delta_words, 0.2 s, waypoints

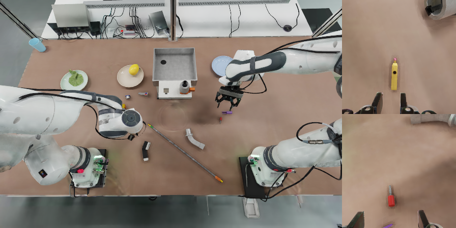R 331 851 358, -10 83 -54, -93 12 36, 68. L -226 873 214, -19 98 8, 37 0 93, 22. Camera 937, -1 94 35, 100 1 0

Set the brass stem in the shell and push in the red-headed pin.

R left 2 down 16 near 5 tipnear 1 ccw 4 tipleft 4 close 1 L tipaway 0 close 1
